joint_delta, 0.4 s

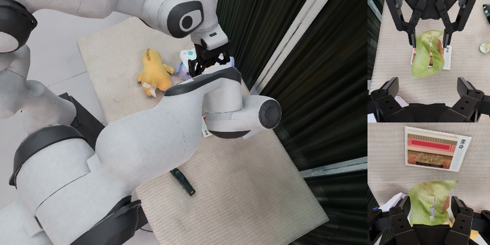R joints 13 22 -2 -113 39 133 27, 595 -54 144, -1 45 -89, -100 -3 -1, 58. L joints -27 17 16 -112 -41 127 58, 596 42 204, 0 -47 -88, -100 -3 1, 85. Camera 332 -286 968, 13 27 -95, 90 -43 0

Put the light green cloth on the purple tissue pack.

R517498496509469498537460 L500500500500500500500501
